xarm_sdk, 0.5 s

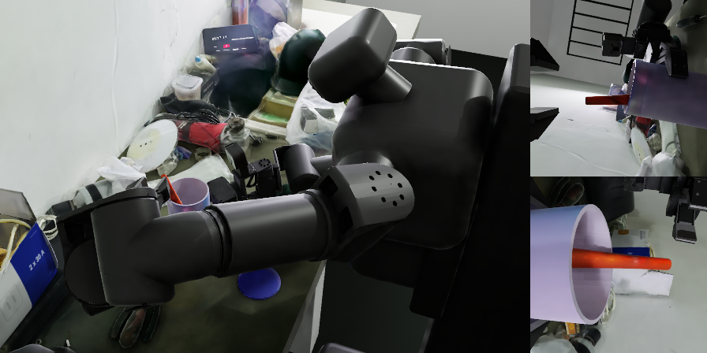R 415 -11 90, 64 76 -10, 76 -64 -1, 94. L 418 82 252, 10 -99 -11, 97 12 -19, 39. Camera -90 791 996, 28 -71 -65, -93 -36 0
right.set_servo_cartesian([415.3, -11.0, 90.1, -177.1, -84.2, 47.0])
right.set_gripper_position(746)
left.set_servo_cartesian([417.7, 82.5, 252.3, -120.4, 77.1, 156.0])
left.set_gripper_position(315)

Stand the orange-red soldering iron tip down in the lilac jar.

right.set_servo_cartesian([415.5, -10.8, 90.1, -177.2, -84.3, 47.1])
right.set_gripper_position(850)
left.set_servo_cartesian([418.1, 82.7, 254.1, -119.0, 77.2, 157.3])
left.set_gripper_position(319)
